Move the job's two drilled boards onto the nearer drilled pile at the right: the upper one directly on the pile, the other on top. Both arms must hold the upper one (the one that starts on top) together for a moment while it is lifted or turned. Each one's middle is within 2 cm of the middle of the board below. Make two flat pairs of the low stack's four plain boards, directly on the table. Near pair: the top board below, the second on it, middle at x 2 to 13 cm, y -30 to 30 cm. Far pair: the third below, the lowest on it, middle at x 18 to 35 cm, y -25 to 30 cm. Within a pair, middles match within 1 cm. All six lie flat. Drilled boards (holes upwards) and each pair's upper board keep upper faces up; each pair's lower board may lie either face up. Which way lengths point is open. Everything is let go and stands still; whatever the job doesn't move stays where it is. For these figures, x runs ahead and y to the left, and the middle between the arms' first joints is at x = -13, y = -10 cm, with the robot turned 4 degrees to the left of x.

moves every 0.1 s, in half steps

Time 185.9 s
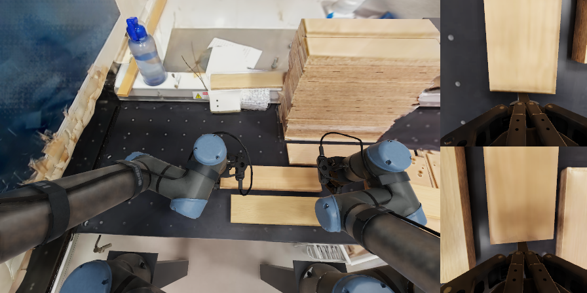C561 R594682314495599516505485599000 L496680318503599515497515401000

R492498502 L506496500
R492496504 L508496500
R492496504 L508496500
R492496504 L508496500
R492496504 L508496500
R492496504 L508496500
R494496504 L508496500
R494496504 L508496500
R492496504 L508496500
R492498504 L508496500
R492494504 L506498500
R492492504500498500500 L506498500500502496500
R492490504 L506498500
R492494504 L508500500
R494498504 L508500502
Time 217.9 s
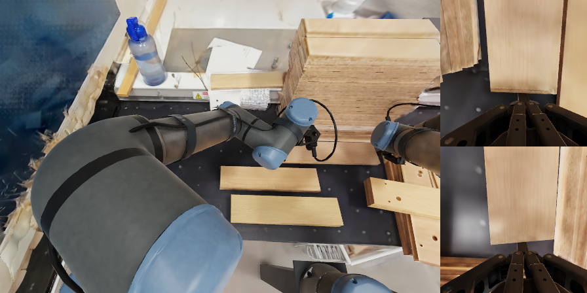C561 R651676338497599516504484599000 L553677342504599515497515401000

R462490492 L481484487
R462492492 L479486489
R462494492 L479488489
R462494490 L479488487
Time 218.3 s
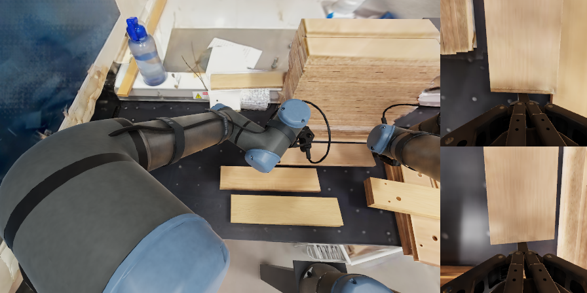C561 R645675336495599515504485599000 L547675340504599515497515401000

R462494490 L481488487
R462494490 L481488487
R462494492 L479488489
R462494492 L479488487
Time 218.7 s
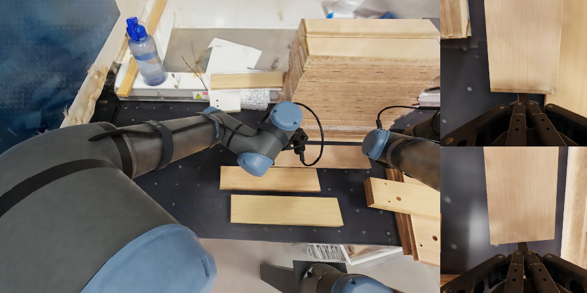C561 R640675333495599515504485599000 L542675337504599515497515401000

R462494492 L479488487
R464494492 L481488487
R462494492 L481488489
R462494492 L481488489
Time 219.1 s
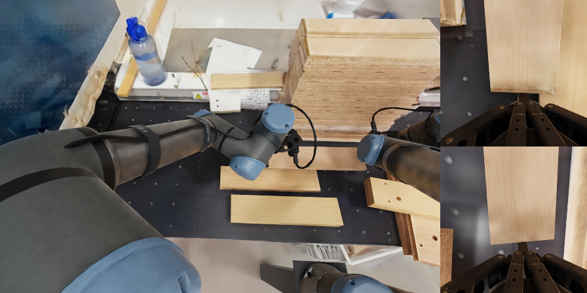C561 R634674331496599515504485599000 L536674335504599515497515401000

R462494490 L479490489
R462494490 L481490487
R462494490 L479490487
R462496492 L479490487
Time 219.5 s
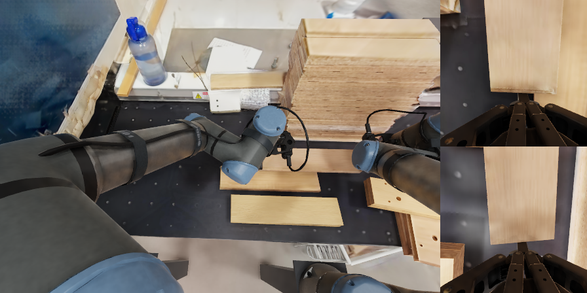C561 R629673329496599515504485599000 L531673333504599515497515401000

R462496492 L479490489
R462496492 L481490489
R464496490 L481492489
R462498490 L479492487
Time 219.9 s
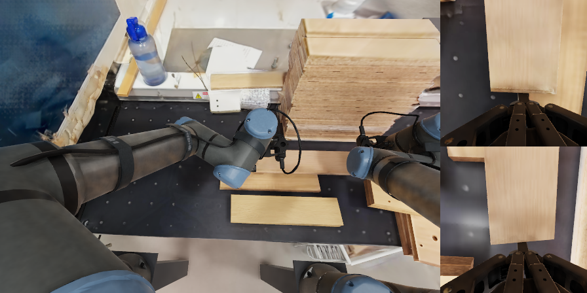C561 R624673327496599515504485599000 L526673331504599515497515401000

R462498490 L479494487
R462498492 L479494489
R464498492 L481494489
R462498492 L479494489
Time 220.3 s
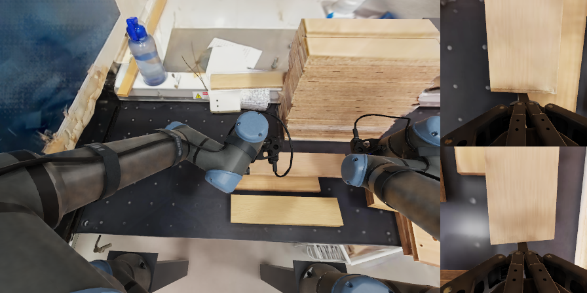C561 R618674324496599515504485599000 L520673328504599515497515401000

R462498490 L479494487
R462500490 L479496489
R462500490 L479496489
R462500492 L479496489
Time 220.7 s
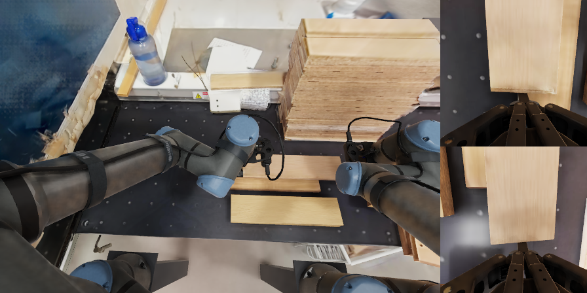C561 R613674322496599515504485599000 L515673326504599515497515401000

R462500492 L479496487
R464500492 L481498487
R464500492 L479498489
R464500492 L479498489
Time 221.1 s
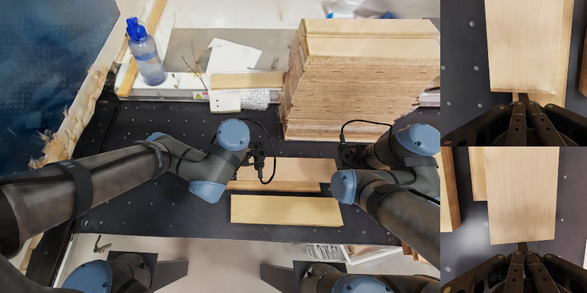C561 R608674320496599515504485599000 L510674324504599515497515401000

R464500492 L481496489
R474500495 L490496493
R476498497 L490496495
R474498497 L490496493
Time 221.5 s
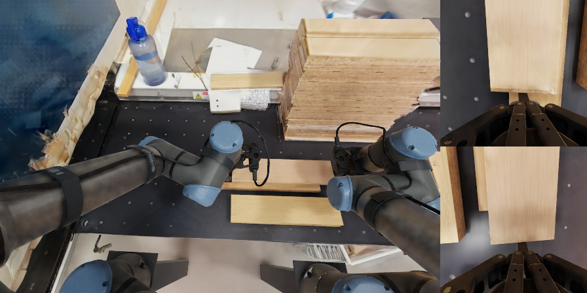C561 R604675318496599515504485599000 L505674322504599515497515401000

R472498495 L488496491
R476500495 L490496493
R476500497 L492496496
R476498499 L492496496
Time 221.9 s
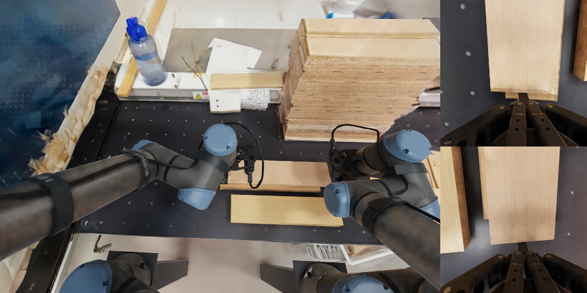C561 R600676317496599515504485599000 L502674321504599515497515401000

R478498499 L494496496
R484496501 L500496496
R486498499 L500496496
R486496499 L500496498
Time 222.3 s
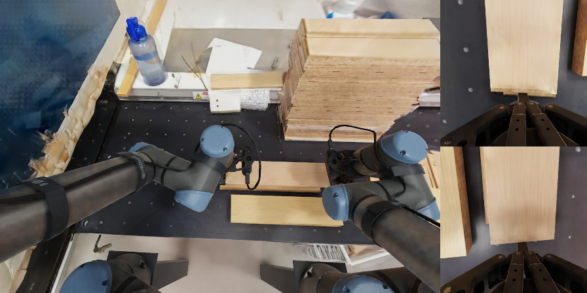C561 R599676316496599515504485599000 L501675320504599515497515401000

R482498499 L498496496
R484498499 L498496498
R484498499 L500496496
R486498501 L500496498
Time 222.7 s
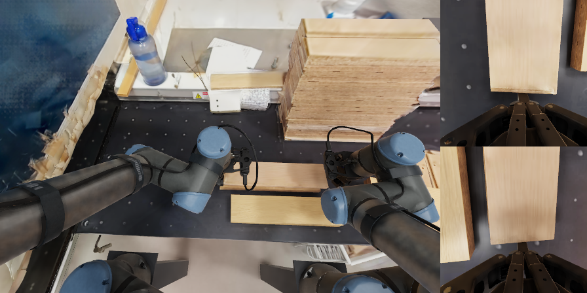C561 R597676315496599515504485599000 L499675319504599515497515401000

R486496501 L500496498
R488498501 L504496500
R488498501 L504496500
R488500501 L504498498500502498500
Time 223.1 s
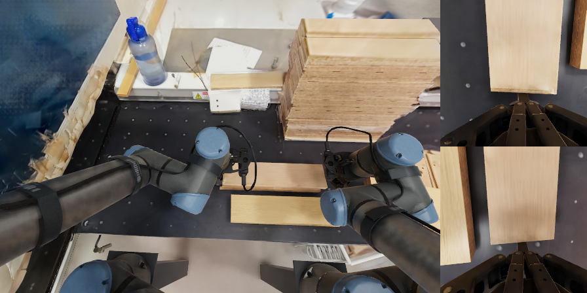C561 R596676315496599515504485599000 L498675319504599515497515401000

R486498501 L502498498
R488498501 L502498498
R488498501 L502496498
R488500501 L504498498
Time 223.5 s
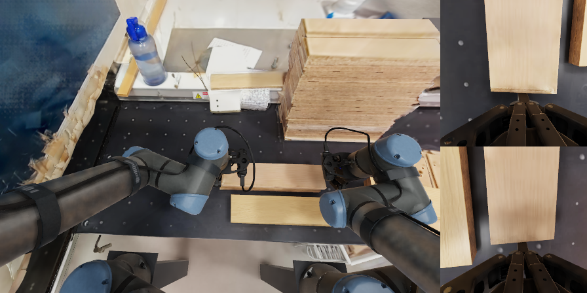C561 R595676315496599515504485599000 L497675319504599515497515401000

R488498501 L502498500
R488498501 L502498500
R486498501 L502498498
R486500501 L502498498
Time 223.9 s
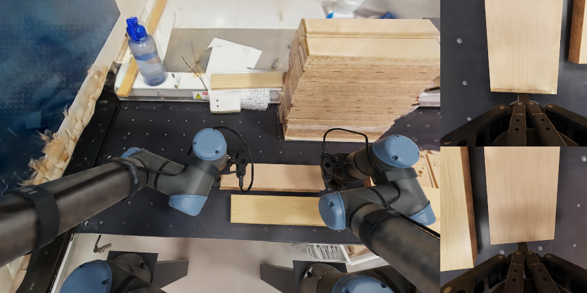C561 R594677314496599515504485599000 L496676318504599515497515401000

R488498503 L504496500
R490496503 L506496500
R492496504 L508494500
R492496504 L508496500
R492496504 L508494500
R492496504 L508496500
R492496504 L508496500
R492496504 L508496500
R492496504 L508496500
R492496504 L508496500
R492496504 L508496500
R492496504 L508496500
R492496504 L508496500
R492496504 L508496500
R492498504 L508498500
R492498504 L506500500
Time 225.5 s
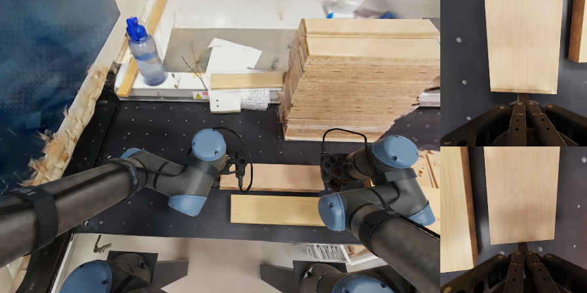C561 R594677314496599515504485599000 L496676318504599515497515401000

R492498504 L506502500
R490498503 L506502500
R492498504 L506502500
R492500504 L506500500
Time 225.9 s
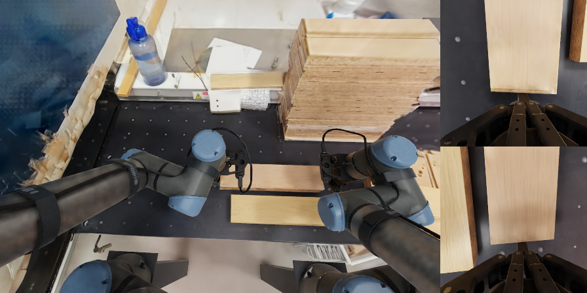C561 R594677314496599515504485599000 L496677318504599515497515401000

R492502504 L506500500
R492502504 L506502500
R492502502 L508504500
R492502504 L508504500
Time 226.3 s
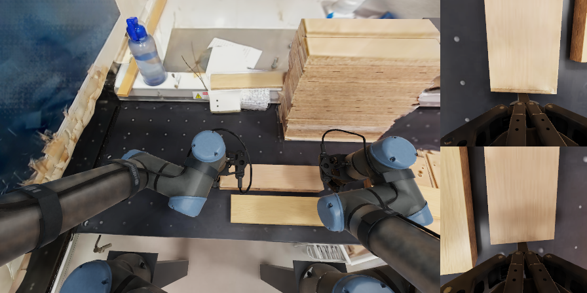C561 R594678314496599515504485599000 L496677318504599515497515401000

R492504504 L508502500
R492504504 L506502500
R492500504 L508500500
R492498504 L508500500
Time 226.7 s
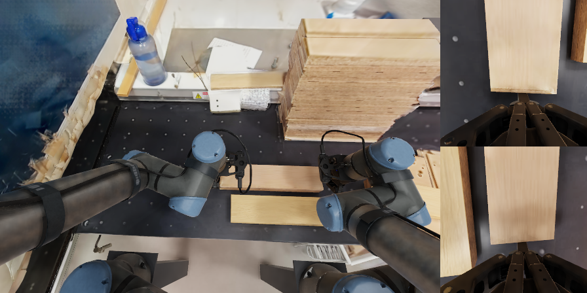C561 R594679314496599515504485599000 L496678318504599515497515401000

R492498504 L508498500
R492498504 L508496500
R492496504 L508496500
R492496504 L508496500
R492496504 L508496500
R492496504 L508496500
R492496504 L508496500
R492496504 L508496500
R492496504 L508496500
R492496504 L508496500
R492496504 L508496500
R492496504 L508496500
R498496504 L500496500
R504496502 L496496502
R508496502 L492496502
R508486502 L494486502
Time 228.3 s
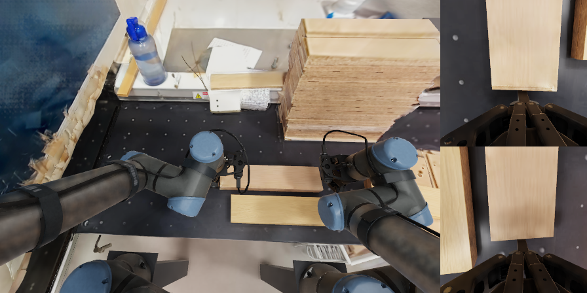C561 R595679314495599515504485599000 L495678318505599515496515401000

R502474504 L496474500
R500466504 L500464500
R498466502 L500464502
R498476502 L502476502
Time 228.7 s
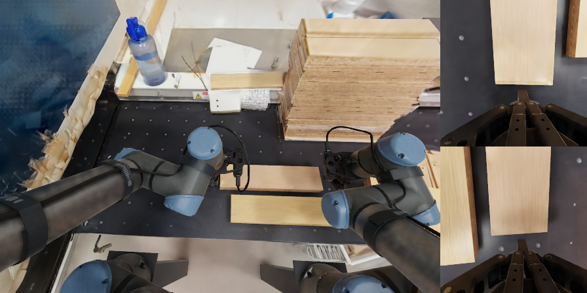C561 R595674314495599515504485599000 L495673318505599515496515401000

R498488502 L502488502
R500498504
hold
hold
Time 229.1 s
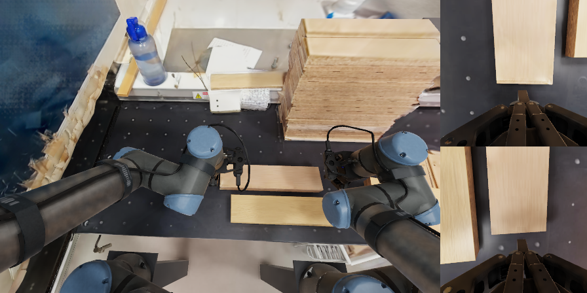C561 R595673314495599516504485599000 L495672318505599515496515401000

R498496502
hold
hold
hold
hold
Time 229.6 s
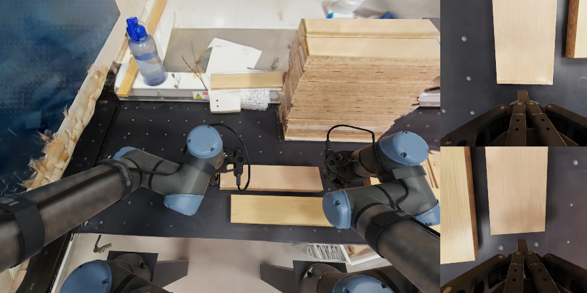C561 R595673314495599516504484599000 L495672318505599515496515401000

R500488500500500500540 L500488500500500500540
R500478500500500500540 L500478500500500500540
R500468502500500500540 L500468500500500500540
R500468500500500500540 L500468500500500500540
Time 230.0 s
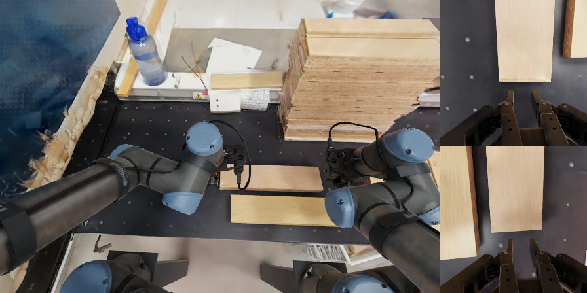C561 R595669314495599516504485599033 L495668318505599515496515401034

R500466500500500500540 L500468500500500500540
R500466500500500500540 L500468500500500500540
R500468500500500500537 L500468500500500500533
R500468500500500500524 L500468500500500500520
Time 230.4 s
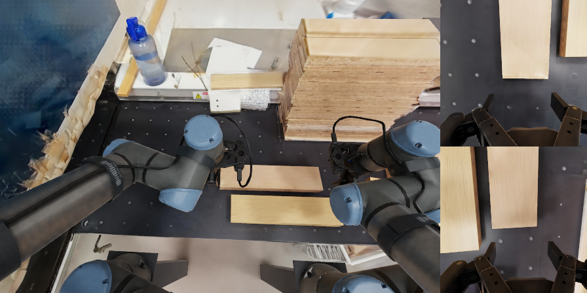C561 R595664315495599516504485599075 L495663318505599515496515401080

R500468500500500500512 L500468500500500500507
R500466500 L500468500
R500480500 L500480502
R500490500 L500492500
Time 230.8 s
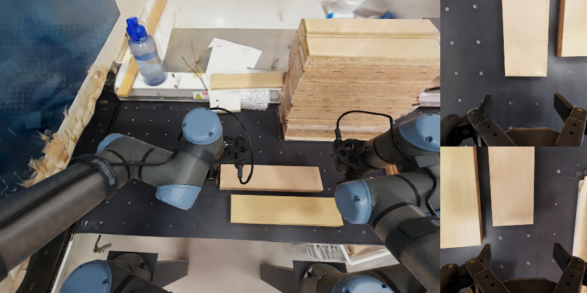C561 R595658314495599515504485599088 L495657318505599515496515401087

hold
hold
hold
hold
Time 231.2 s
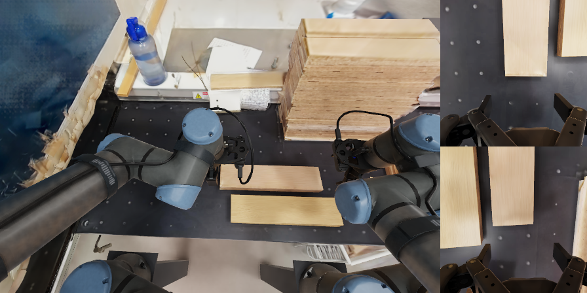C561 R595658314495599515504485599088 L495657318505599515496515401087

hold
hold
hold
hold
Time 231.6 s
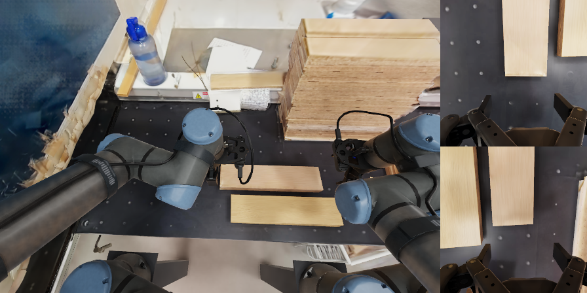C561 R595658314495599516504485599088 L495657318505599515496515401087

hold
hold
hold
hold
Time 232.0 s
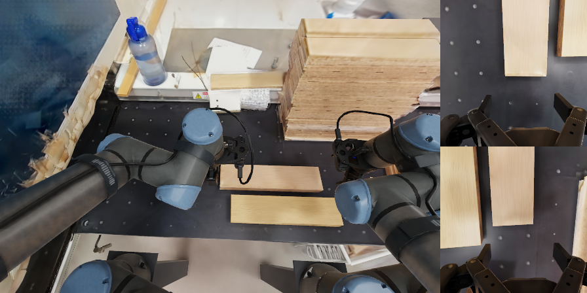C561 R595658314495599516504485599088 L495657318505599515496515401087

done
